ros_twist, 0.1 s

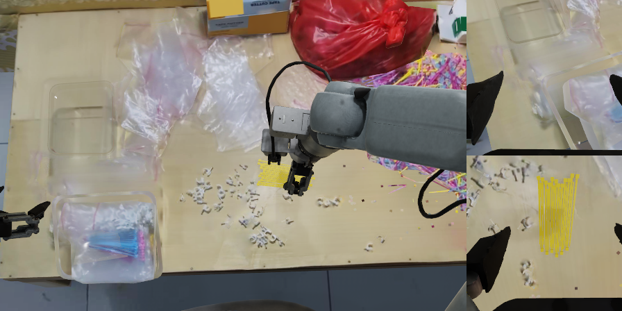R 412 -154 86, 4 19 -98, 97 -23 0, 91. L 387 318 194, 52 -36 -78, -42 -90 13, 92. Camera 122 -11 1178, 28 -4 -96, -13 -99 0

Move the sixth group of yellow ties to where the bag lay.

right_twist: {linear: {x: 0.009, y: 0.003, z: -0.002}, angular: {x: -0.02, y: -0.02, z: 0.04}}
right_gripper: {position: 0.092}
left_twist: {linear: {x: 0.000, y: 0.000, z: 0.000}, angular: {x: 0.00, y: 0.00, z: 0.00}}
left_gripper: {position: 0.092}
